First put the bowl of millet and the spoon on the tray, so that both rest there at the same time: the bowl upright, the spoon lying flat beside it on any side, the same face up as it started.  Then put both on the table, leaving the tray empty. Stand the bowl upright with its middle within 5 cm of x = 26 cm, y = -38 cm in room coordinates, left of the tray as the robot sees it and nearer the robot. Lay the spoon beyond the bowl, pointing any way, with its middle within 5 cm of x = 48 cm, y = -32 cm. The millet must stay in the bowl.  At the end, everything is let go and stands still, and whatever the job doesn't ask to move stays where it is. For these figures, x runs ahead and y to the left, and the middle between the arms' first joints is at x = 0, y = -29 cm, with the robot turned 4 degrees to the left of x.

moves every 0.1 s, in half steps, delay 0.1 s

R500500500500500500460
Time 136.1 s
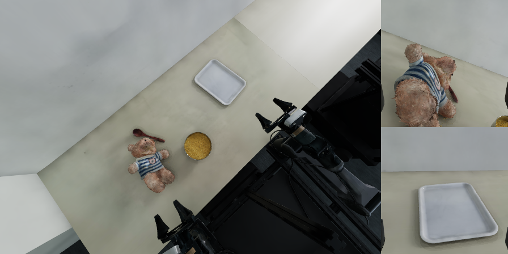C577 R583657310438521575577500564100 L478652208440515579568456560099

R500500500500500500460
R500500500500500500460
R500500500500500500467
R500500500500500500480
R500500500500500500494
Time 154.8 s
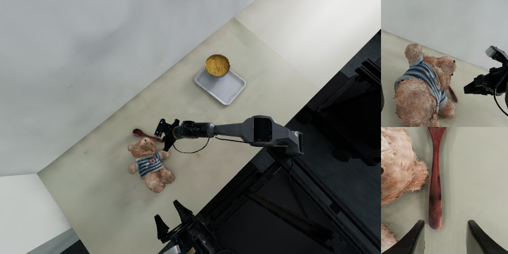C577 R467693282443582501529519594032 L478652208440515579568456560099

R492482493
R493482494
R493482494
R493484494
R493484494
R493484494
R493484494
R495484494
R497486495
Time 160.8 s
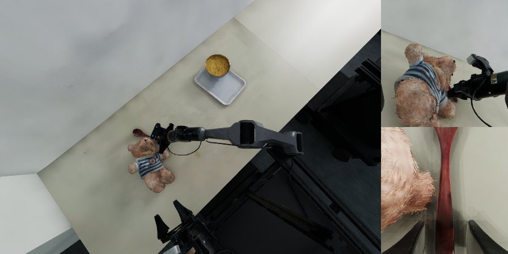C577 R459704279440580501528520594032 L478652208440515579568456560099

R509532500
R509532500
R511532499
R511532499502498495500
R511532499502498495500
R511532499
R511532499
R511532499
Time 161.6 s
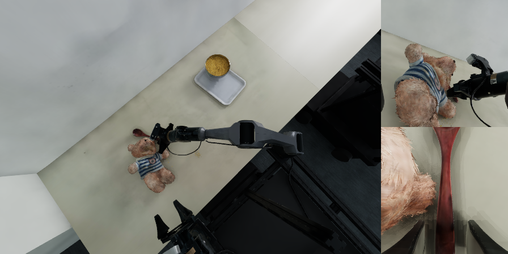C577 R458704279439579501528520594032 L478652208440515579568456560099

R500500500500500500500
R500500500
hold
hold
R502502499500500500467
R500500500500500500467
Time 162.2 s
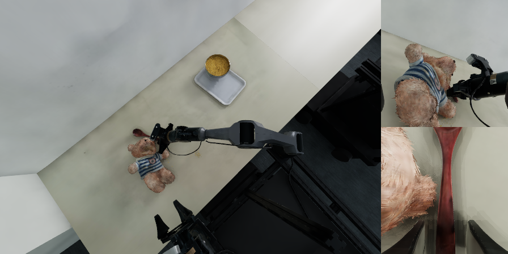C577 R458705279439579501527520594018 L478652208440515579568456560099

R500500500500500500482
R500500500500500500486
R500500500500500500486
R500500500500500500486
R501492513
R505484524
R511456532
R516428539
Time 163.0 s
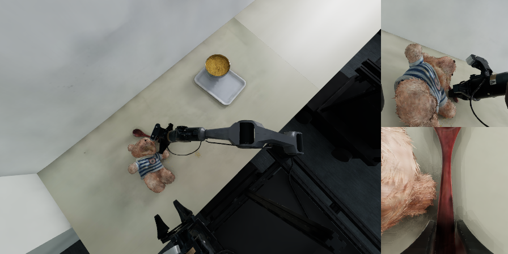C577 R459705280439579500526520594014 L478652208440515579568456560099

R538426553500506500490
R550428558499508503490
R558434561501510506490
R533446546502508508490
R531450547502508510490
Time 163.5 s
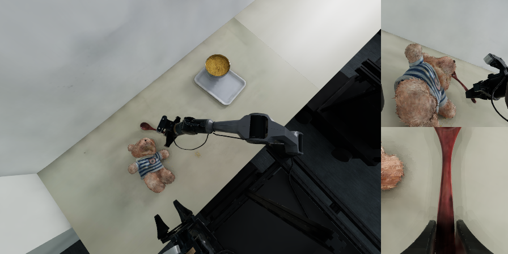C577 R471699289444583502531519593014 L478652208440515579568456560099

R540452552503508512490
R552454559503510512490
R533456551503508512490
R533456551501508513490
R541456554503508512490
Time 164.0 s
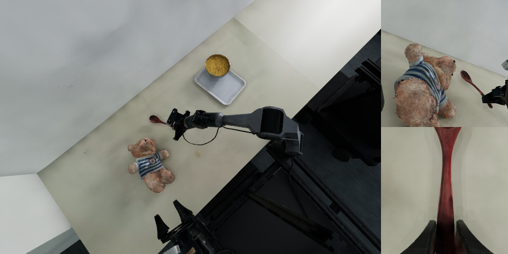C577 R481698296445583504535519592014 L478652208440515579568456560099

R553458561502510510490
R535458550503510512490
R535460552503510512490
R542460556505510511490
R554460563504512509490
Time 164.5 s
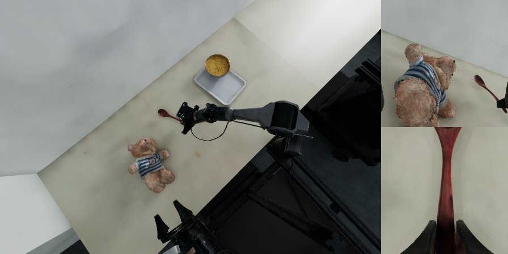C577 R493697304445583506540520590014 L478652208440515579568456560099

R535462552504510509490
R535462552505510511490
R543464555505510511490
R557464564506512508490
R538466553506510508490
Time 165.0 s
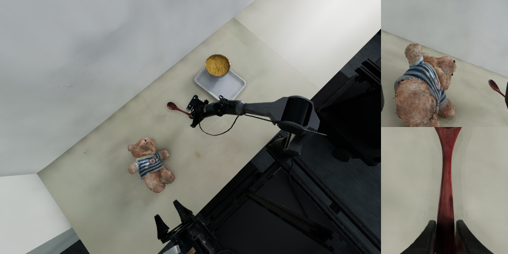C577 R505696313445583509545521587014 L478652208440515579568456560099

R540466552506510508490
R548466555506512508490
R559468565506514508490
R541468554506510508490
R543468553506510508490
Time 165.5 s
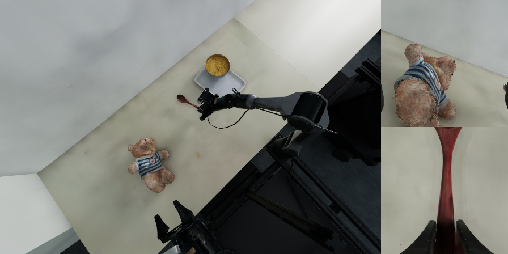C577 R516695322446583513551521584014 L478652208440515579568456560099

R550470554506510508490
R562470561505510506490
R544472546505508506490
R545472543503506505490
R550474545503506505490
